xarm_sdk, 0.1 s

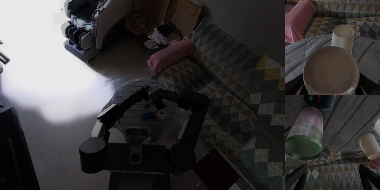R 454 -142 179, 26 -29 -92, 87 48 9, 80. L 605 -70 97, 61 -64 -47, -73 -68 -3, 62. Camera -105 -36 1234, 51 3 -86, 4 -100 0
right.set_servo_cartesian([454.4, -141.8, 178.7, 174.4, 22.2, 116.8])
right.set_gripper_position(683)
left.set_servo_cartesian([604.5, -69.6, 96.8, -176.3, -61.8, -50.4])
left.set_gripper_position(530)

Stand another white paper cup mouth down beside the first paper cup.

right.set_servo_cartesian([454.3, -141.9, 178.5, 174.4, 22.3, 116.8])
right.set_gripper_position(689)
left.set_servo_cartesian([609.8, -64.9, 81.0, -178.3, -62.2, -46.1])
left.set_gripper_position(510)
